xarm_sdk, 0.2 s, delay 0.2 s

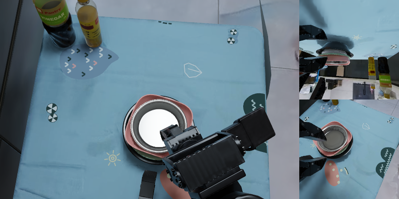R 351 -55 136, 31 14 -94, -81 -49 -34, 18. L 298 -10 60, 92 -10 -37, 37 -4 93, 14. Camera 152 -21 924, 35 2 -93, 7 -100 0
right.set_servo_cartesian([351.5, -54.6, 136.4, -160.3, -1.9, -59.6])
right.set_gripper_position(183)
left.set_servo_cartesian([297.7, -10.4, 60.4, 111.9, 0.2, 83.7])
left.set_gripper_position(142)

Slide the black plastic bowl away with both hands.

right.set_servo_cartesian([350.4, -57.8, 135.1, -160.6, -2.0, -59.7])
right.set_gripper_position(192)
left.set_servo_cartesian([297.5, -10.5, 60.2, 111.8, 0.2, 83.6])
left.set_gripper_position(149)
